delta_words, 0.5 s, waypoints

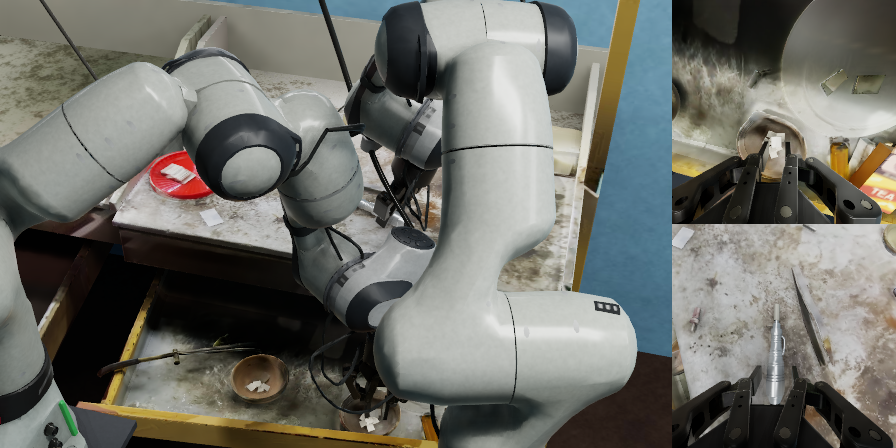R 98 1009 1322, -26 94 21, 62 0 78, 46. L 68 1202 1033, -12 99 -9, 99 12 1, 26. Camera 1025, 0 61 79, 100 0 0

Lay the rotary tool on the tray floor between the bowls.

R right 0 tipaway 0 close 46 L left 1 down 4 away 1 close 1
